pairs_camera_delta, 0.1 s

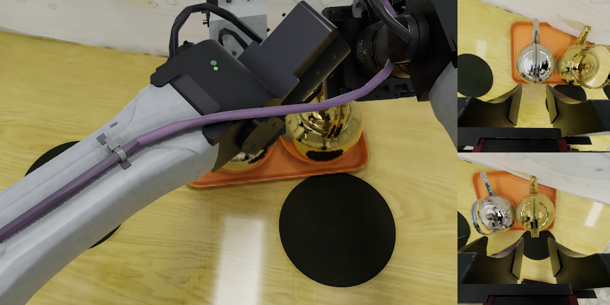R 150 -81 568, -9 -14 99, 99 -8 7, 46. L 8 -48 581, -8 -28 96, 99 -13 4, 47. Camera 699, 0 -37 -93

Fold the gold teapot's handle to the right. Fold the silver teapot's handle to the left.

R: position x=-2 y=-1 z=+17 rotation rx=-0.1 ry=+0.0 rz=-0.1 grip=-1 | L: position x=-1 y=-3 z=+17 rotation rx=+0.2 ry=+0.7 rz=-0.8 grip=-1
